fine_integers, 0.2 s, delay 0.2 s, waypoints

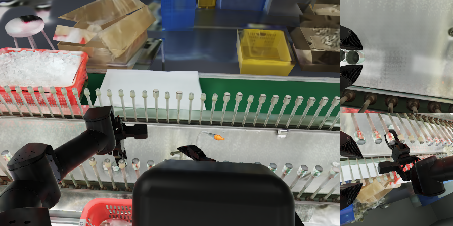R 381 23 390, 71 60 -36, 52 -12 84, 44. L 526 252 114, 1 -9 -100, -99 -14 0, 25. Camera -48 37 1063, 67 3 -75, 5 -100 0
38128,2305,38999,14695,19080,16195,4367,52623,25207,11378,23235,-20186,1124,2549

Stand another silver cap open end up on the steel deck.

38106,2330,38973,14717,19089,16237,4414,52341,25222,9715,23226,-20193,1083,1592
